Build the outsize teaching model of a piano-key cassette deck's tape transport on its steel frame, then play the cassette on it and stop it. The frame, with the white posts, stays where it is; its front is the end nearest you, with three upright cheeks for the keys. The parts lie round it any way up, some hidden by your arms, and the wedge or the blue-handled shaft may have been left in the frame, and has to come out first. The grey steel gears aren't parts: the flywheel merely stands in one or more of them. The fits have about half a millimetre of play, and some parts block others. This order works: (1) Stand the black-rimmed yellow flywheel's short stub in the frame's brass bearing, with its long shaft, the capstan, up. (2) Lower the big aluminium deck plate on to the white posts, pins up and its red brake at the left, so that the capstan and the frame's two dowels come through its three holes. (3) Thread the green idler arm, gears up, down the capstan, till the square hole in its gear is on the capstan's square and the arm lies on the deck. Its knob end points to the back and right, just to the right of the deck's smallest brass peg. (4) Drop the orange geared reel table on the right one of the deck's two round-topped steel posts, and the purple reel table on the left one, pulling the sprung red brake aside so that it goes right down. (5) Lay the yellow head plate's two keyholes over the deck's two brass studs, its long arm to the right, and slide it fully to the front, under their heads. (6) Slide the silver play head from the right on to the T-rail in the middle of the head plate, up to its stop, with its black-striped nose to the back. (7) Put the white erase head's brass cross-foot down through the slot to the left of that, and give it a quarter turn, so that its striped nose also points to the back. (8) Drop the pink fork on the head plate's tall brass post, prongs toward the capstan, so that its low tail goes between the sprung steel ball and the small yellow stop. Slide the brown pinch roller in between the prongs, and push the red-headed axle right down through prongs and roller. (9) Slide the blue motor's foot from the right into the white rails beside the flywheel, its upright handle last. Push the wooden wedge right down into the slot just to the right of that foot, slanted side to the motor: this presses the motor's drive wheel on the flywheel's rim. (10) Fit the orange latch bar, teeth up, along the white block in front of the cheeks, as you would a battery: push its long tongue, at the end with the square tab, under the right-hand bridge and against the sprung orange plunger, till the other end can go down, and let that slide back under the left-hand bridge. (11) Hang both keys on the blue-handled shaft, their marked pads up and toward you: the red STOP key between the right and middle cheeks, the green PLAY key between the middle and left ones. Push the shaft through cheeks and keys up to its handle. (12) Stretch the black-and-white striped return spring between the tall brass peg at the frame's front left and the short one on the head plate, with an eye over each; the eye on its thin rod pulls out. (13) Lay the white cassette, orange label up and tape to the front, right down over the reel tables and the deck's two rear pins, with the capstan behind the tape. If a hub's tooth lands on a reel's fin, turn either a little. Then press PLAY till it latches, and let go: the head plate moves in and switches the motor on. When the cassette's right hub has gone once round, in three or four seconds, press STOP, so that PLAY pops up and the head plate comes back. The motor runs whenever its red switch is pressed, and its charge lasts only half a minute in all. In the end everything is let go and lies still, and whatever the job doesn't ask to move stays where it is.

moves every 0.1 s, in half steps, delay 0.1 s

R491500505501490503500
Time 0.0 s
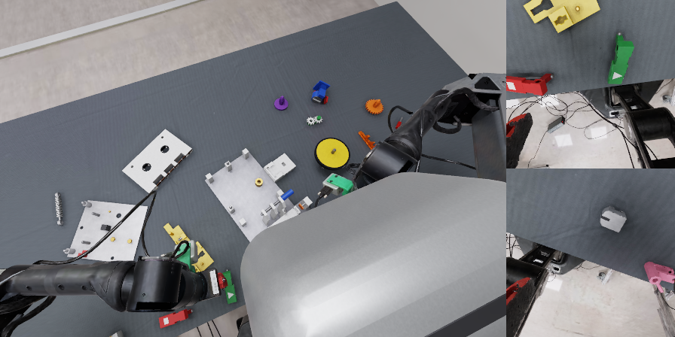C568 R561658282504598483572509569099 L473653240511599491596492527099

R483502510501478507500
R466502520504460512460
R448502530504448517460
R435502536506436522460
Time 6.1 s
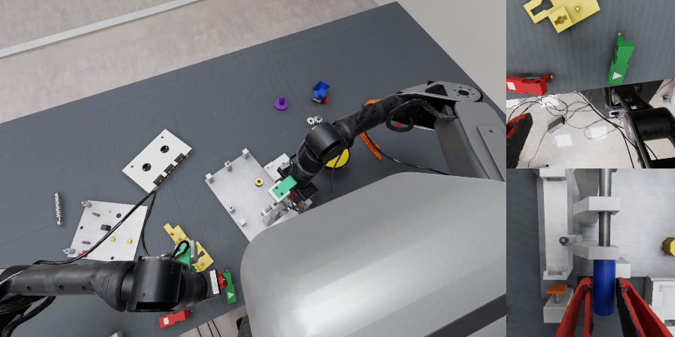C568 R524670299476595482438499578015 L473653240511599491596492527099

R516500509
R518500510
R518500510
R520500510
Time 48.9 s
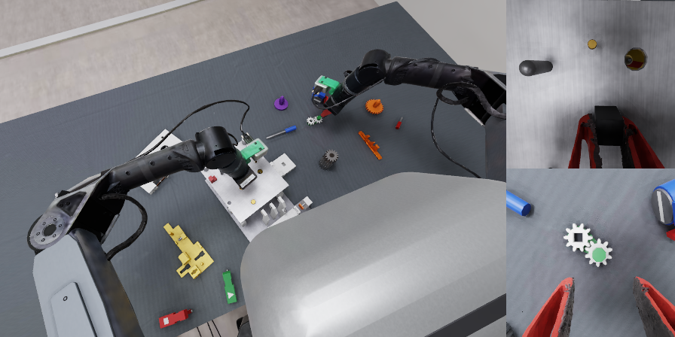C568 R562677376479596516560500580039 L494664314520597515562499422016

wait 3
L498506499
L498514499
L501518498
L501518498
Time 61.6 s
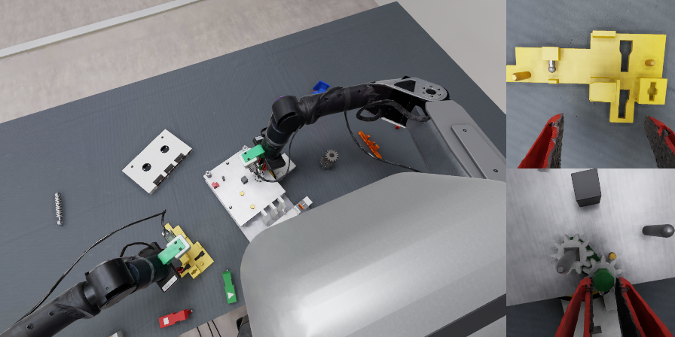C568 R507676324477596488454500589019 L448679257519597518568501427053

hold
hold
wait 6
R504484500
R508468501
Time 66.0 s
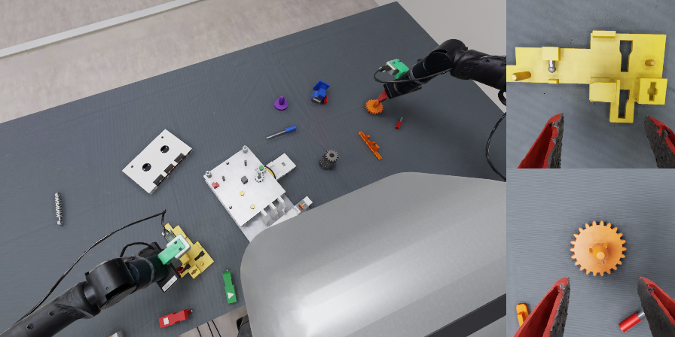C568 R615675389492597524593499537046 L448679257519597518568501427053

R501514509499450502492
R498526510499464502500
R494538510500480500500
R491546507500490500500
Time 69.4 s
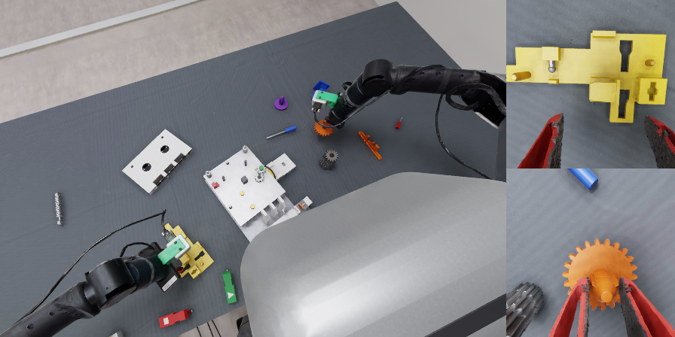C568 R556672360476597511538499592019 L448679257519597518568501427053

R365462439504466502490
R365462439504466502490
R366462437504468500490
R365462435504468500490
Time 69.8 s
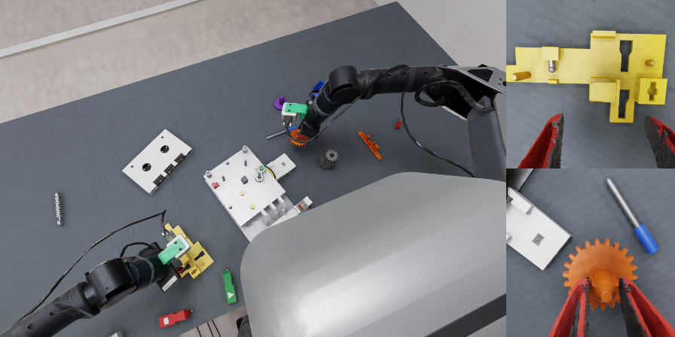C568 R533668348475597507519498598019 L448679257519597518568501427053

R363462434504466502490
R365462435504468502490
R368464438504468500490
R386470446504472500490
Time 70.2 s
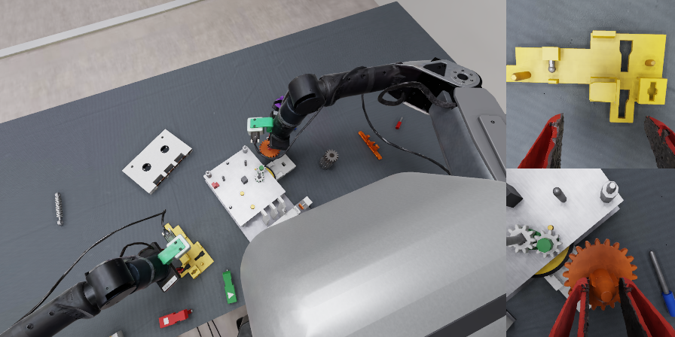C568 R510663335474596502499497600019 L448679257519597518568501427053

R403476453504476500490
R442494473503486499490
R469508491503494499490
R488506502
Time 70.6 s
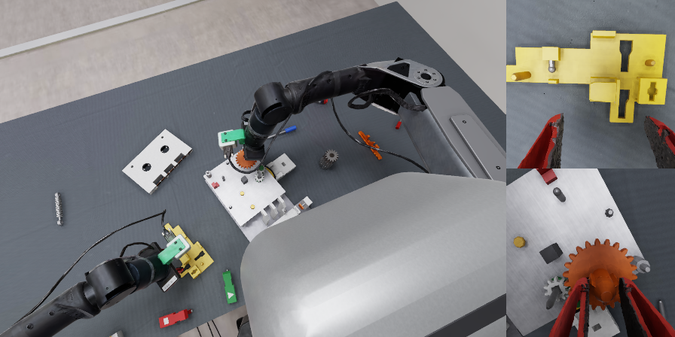C568 R494661327473596500486496599019 L448679257519597518568501427053

R498502506
R500496506
R499494508
R499494508
R500494506
R498494506
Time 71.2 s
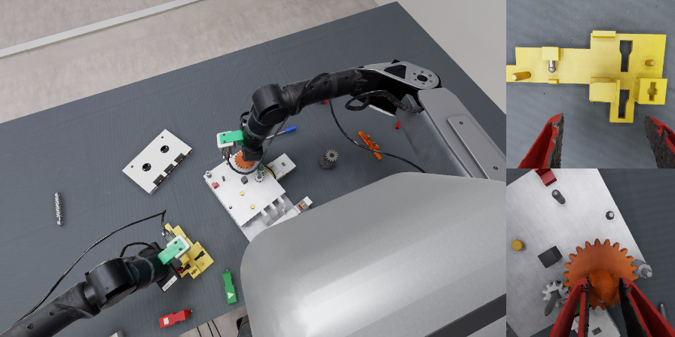C568 R494663327474596500486497599019 L448679257519597518568501427053

R498496504
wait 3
R499504502
R499512502
R500518500
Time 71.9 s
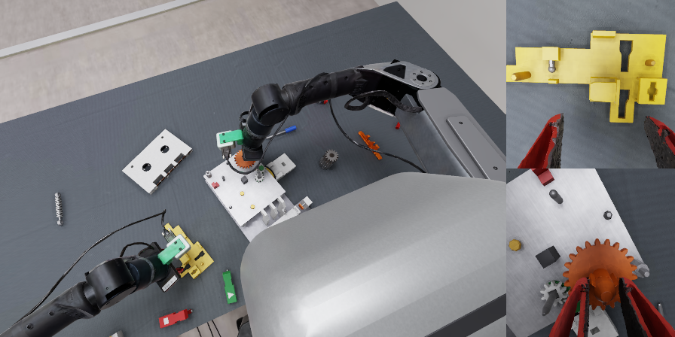C568 R494663328474597501486496599019 L448679257519597518568501427053

R501518498
R502522496
R500524496
R502528496
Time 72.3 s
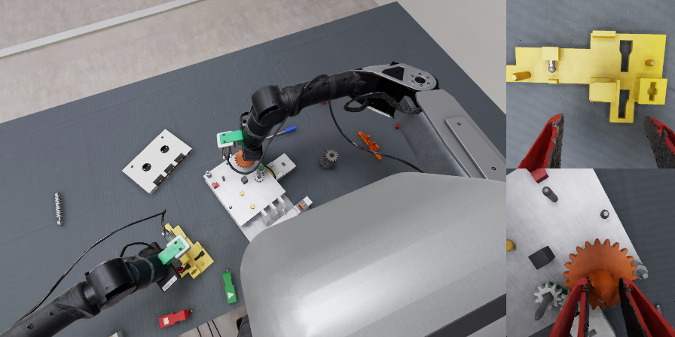C568 R494664329474597501486495599019 L448679257519597518568501427053

R502536496
R502534496
R503542497
R504550495
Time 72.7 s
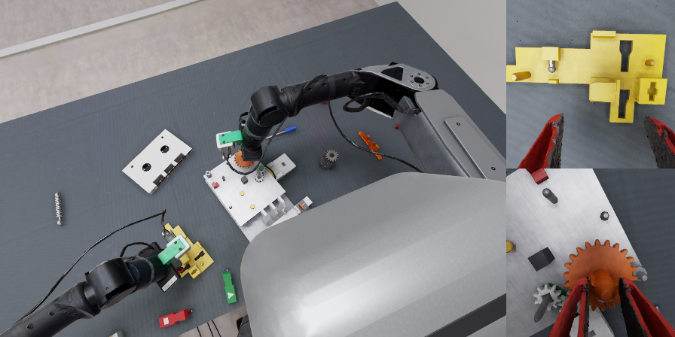C568 R493664329474596502485494599019 L448679257519597518568501427053

R506548496
R500500500500500500490
R500500500500500500490
hold
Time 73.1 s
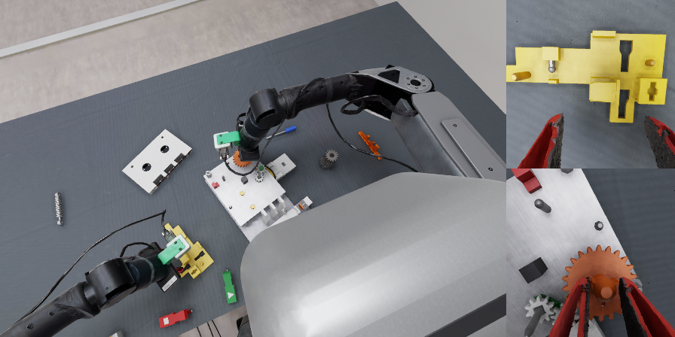C568 R491665330471596503485492598019 L448679257519597518568501427053

R503504497
R503504497
R504498495497500501490
R505492493497498503490
R511494489494494515490
R515494489491492527490
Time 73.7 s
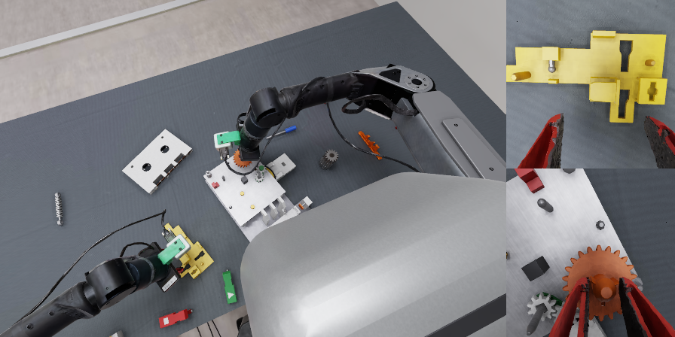C568 R491664329469595502483493598019 L448679257519597518568501427053

R524500495489494526490
R529506499489496521490
R520506498493498512490
R514506497
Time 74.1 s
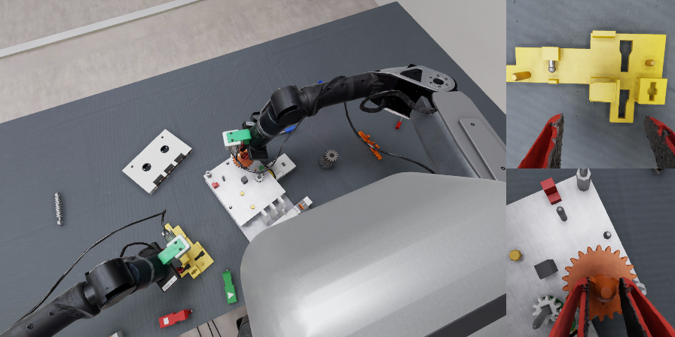C568 R492663328454589496479494598019 L448679257519597518568501427053

R506504496
R503504493
R501504492
R502502494
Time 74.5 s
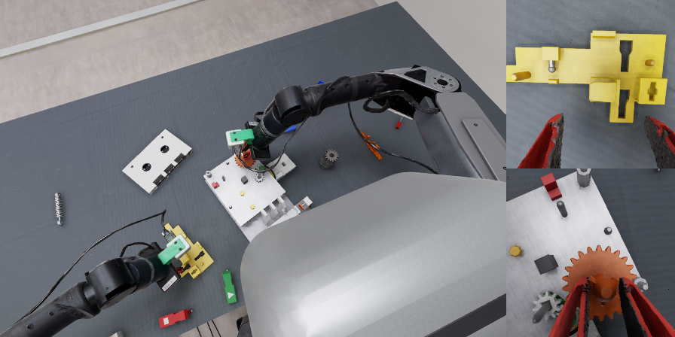C568 R493663328453588495479495598019 L448679257519597518568501427053

hold
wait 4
R499506502
R497510501
R499514502
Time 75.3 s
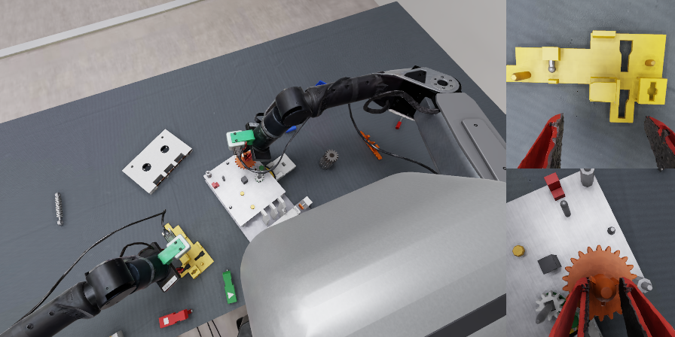C568 R494664327453588494479495598019 L448679257519597518568501427053

R499516502
R498520504
R500524500
R500524500
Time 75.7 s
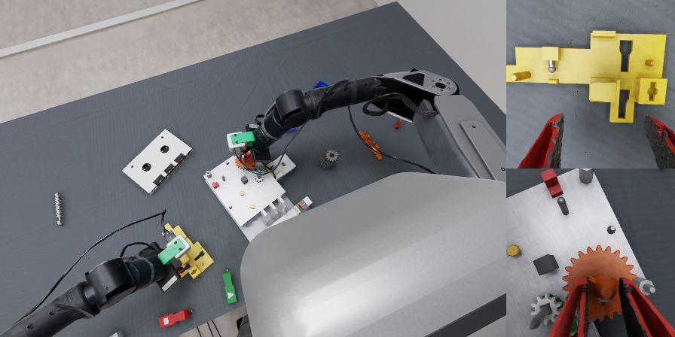C568 R493666327453588494479495598019 L448679257519597518568501427053

R500524500
R500526500
R500526500
R500524500
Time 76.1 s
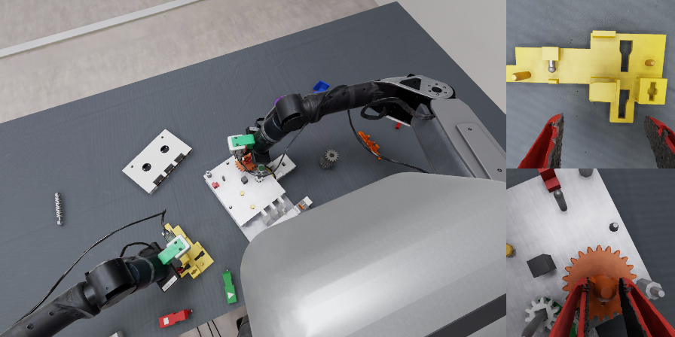C568 R493670327452588494479495598019 L448679257519597518568501427053

R500522500
R500516500
R500510500
R500506500
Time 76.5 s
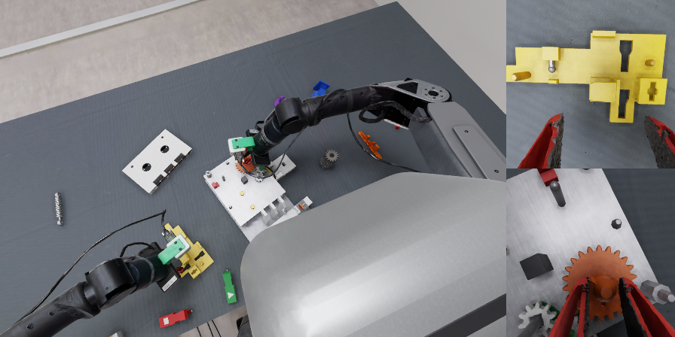C568 R493672327452588494479495598019 L448679257519597518568501427053

R500504500
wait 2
R500502500501502498514
R500502500501502498514
R501502498500500500512
hold
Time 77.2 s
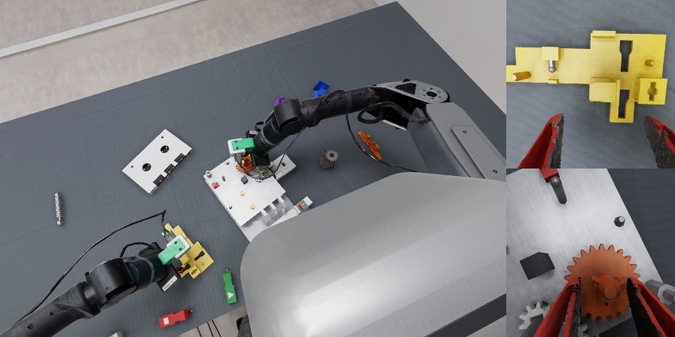C568 R494673327454588494479496598031 L448679257519597518568501427053

R500496504
R500498504
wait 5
R506486500
R512472503
R520458508
R525450513
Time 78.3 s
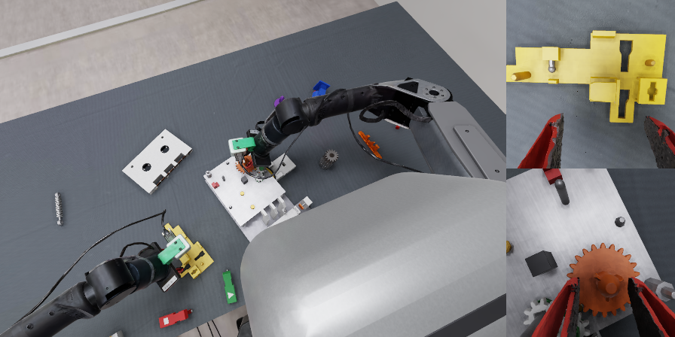C568 R494671327453588494479496598032 L448679257519597518568501427053

R533464529500508500500
R537480546500514500500
R549500579499524502514
R558512605499530502514
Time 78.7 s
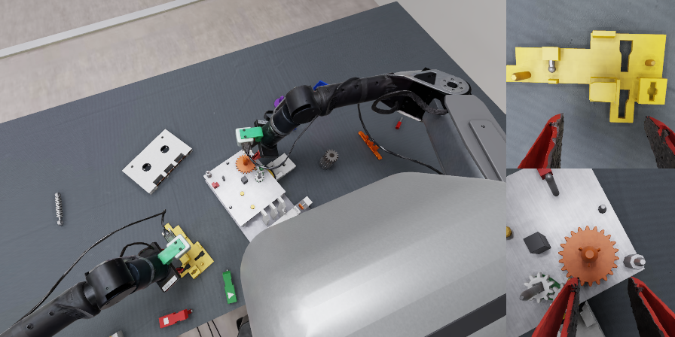C568 R500666332452588496484496599035 L448679257519597518568501427053

R571520625498536499508
R573524626498538499500
R571524625497538501500
R571526621496536500500
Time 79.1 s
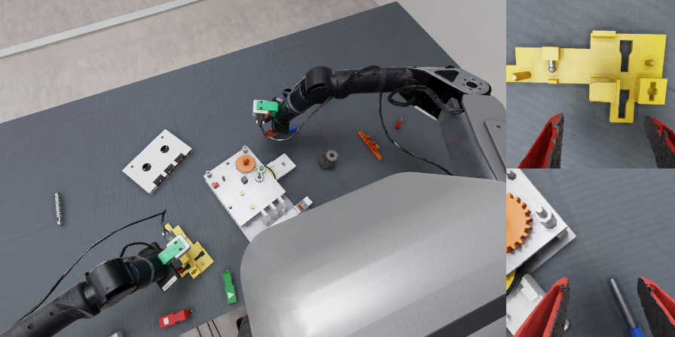C568 R511668355451587507507496600046 L448679257519597518568501427053

R571528621496536500500
R569526620497538501500
R565526609497534501500
R558524600497530501500
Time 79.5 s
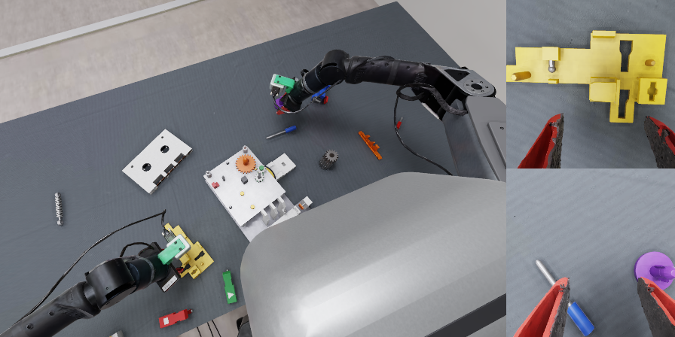C568 R523672379453587517531498595046 L448679257519597518568501427053

R541518573497524501500
R522514546497516501500
R502510516
R497506503
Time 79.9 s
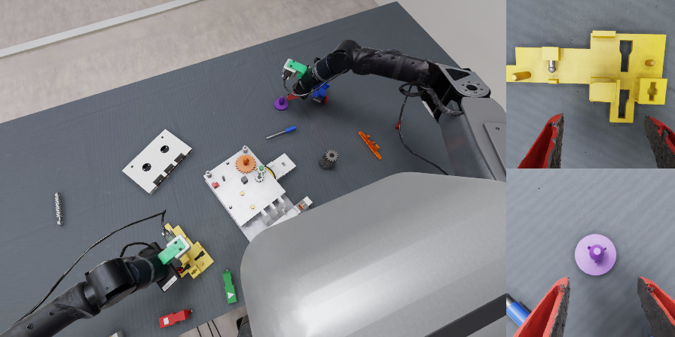C568 R532674394456587523545499589046 L448679257519597518568501427053

R493504495
R495504496
R497504497
R497504497
R499504497
hold
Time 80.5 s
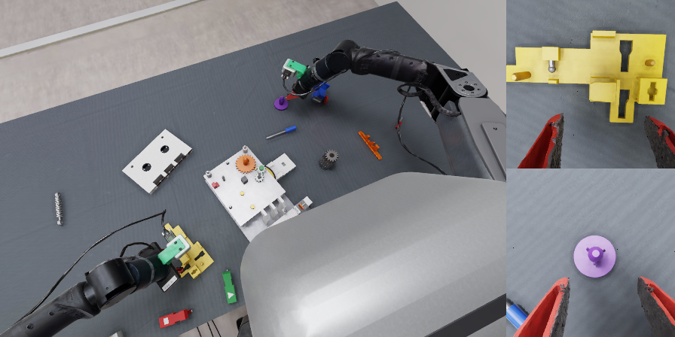C568 R532675394456587523545500589046 L448679257519597518568501427053

hold
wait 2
R491514501500502500492
R484526502500504500492
R476538501500504500495
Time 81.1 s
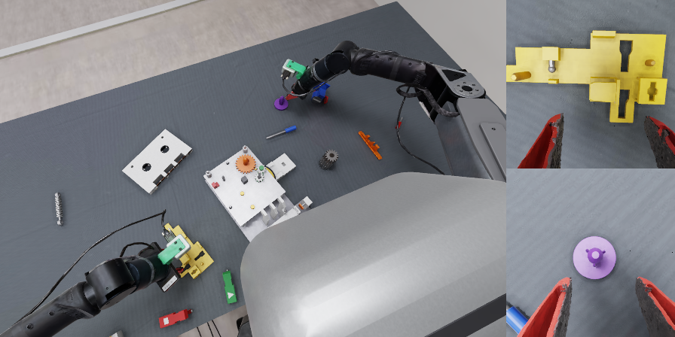C568 R531676394455586523546500589041 L448679257519597518568501427053

R473542502498504499500
R476540501
R476534501
R480524500
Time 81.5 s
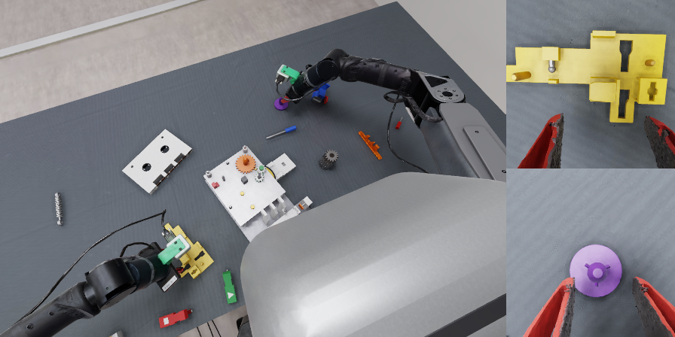C568 R528683396457587524548500588038 L448679257519597518568501427053

R487518501
R491510501
R496504500
R498500499500500500462
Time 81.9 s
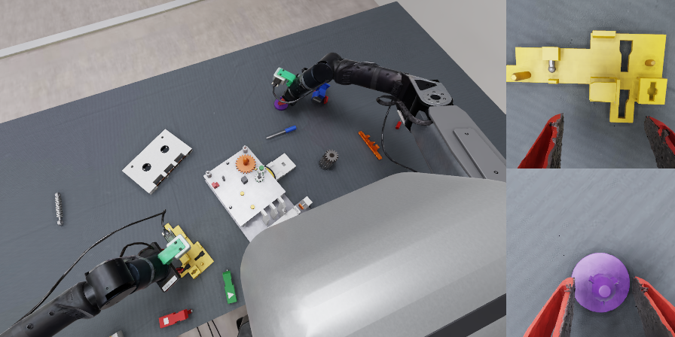C568 R526686396457587524548500588038 L448679257519597518568501427053

R500500500502500501462
R500500500502500501476
R501500498500500500481
R501500498500500500481
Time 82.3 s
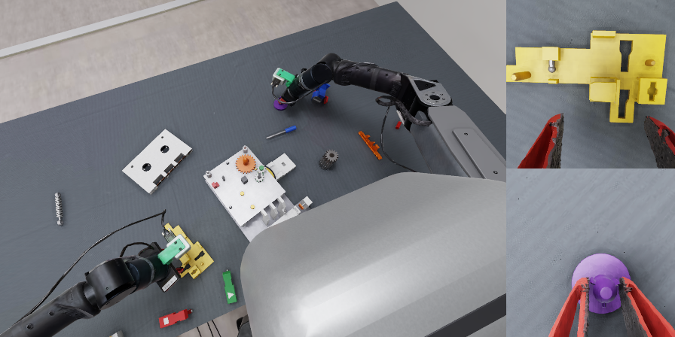C568 R525686396456586524548500588019 L448679257519597518568501427053

R501500498500500500482
hold
hold
hold
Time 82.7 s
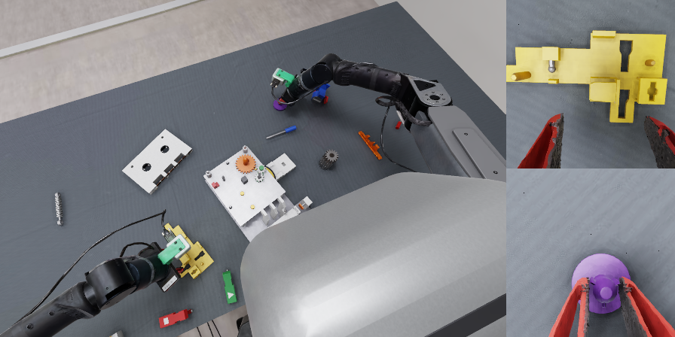C568 R525686395456586524548500588019 L448679257519597518568501427053

hold
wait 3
R498486495
R494472489500498500490
R479460463500490500490
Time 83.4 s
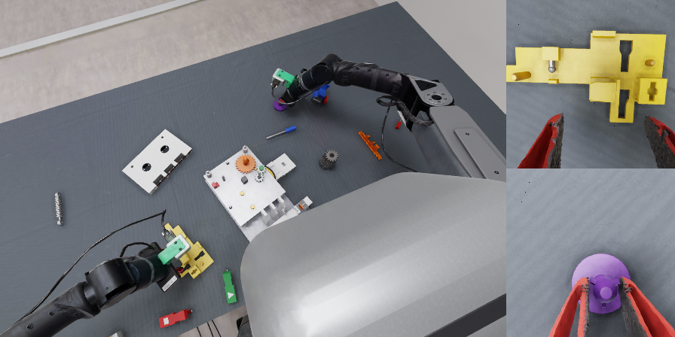C568 R524686394456587524548500588019 L448679257519597518568501427053

R464450446502484501490
R448438422502476501490
R443434409503474499490
R438430405502474501490
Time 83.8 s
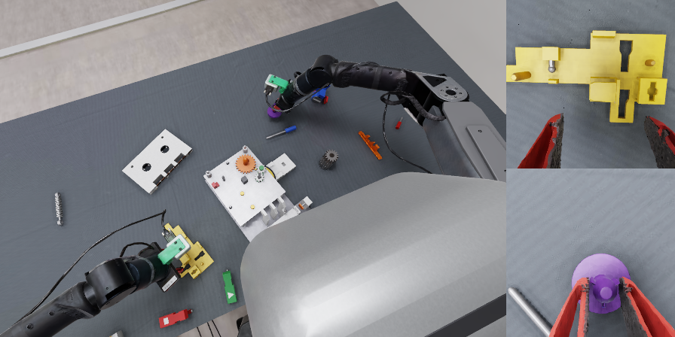C568 R517678380454587518537501593019 L448679257519597518568501427053

R436430404502474501490
R436430404504474502490
R433430401504472502490
R428436396502472501490
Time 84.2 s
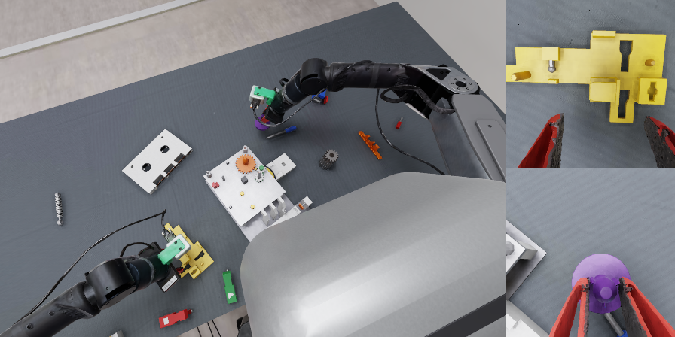C568 R506667361452587510521501598019 L448679257519597518568501427053

R424440392502470501490
R418454385502468501490
R417464381502468501490
R419484377502468501490
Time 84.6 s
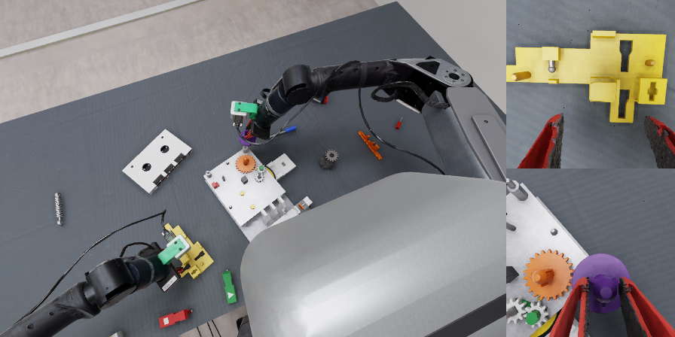C568 R493658341451587501503500600019 L448679257519597518568501427053

R420498375502468501490
R430512393500472500490
R440522405498476499490
R463532439498486499490
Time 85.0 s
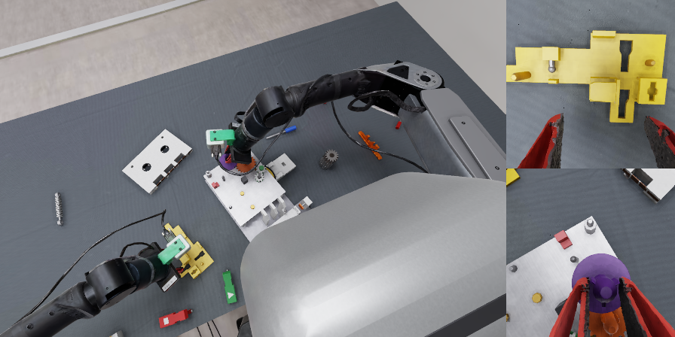C568 R480658321451587493486500599019 L448679257519597518568501427053

R479532467500492500490
R492522488
R496510498
hold
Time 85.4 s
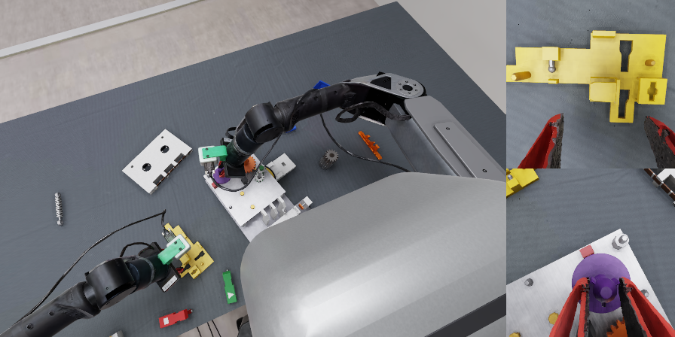C568 R477662314451587490481500598019 L448679257519597518568501427053

hold
hold
hold
hold
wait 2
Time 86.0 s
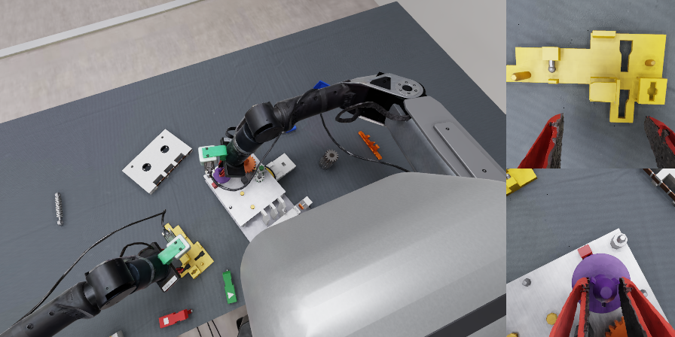C568 R477663315451587490480500598019 L448679257519597518568501427053

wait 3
R500506500
R502514501
R502518501
R503518499
R501516498
R501516498
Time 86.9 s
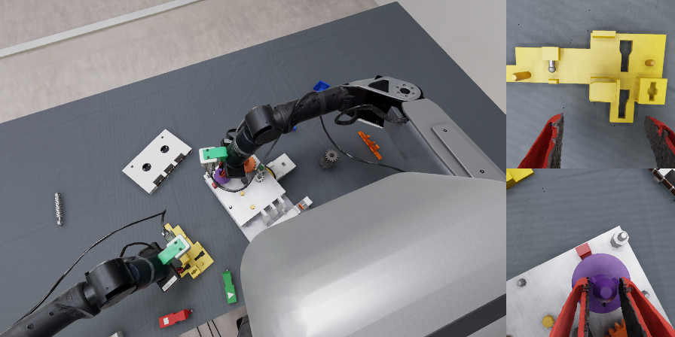C568 R477665315452587491480500598019 L448679257519597518568501427053

R501518498
R500522500
R500522500
R500522500
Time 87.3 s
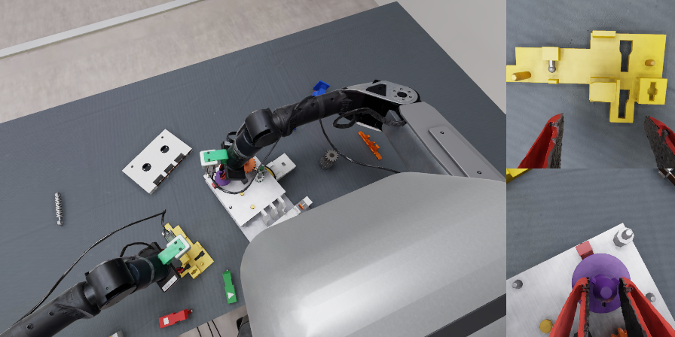C568 R477668315452587491480500598019 L448679257519597518568501427053

R500520500
R500520500
R500512500
R502506501
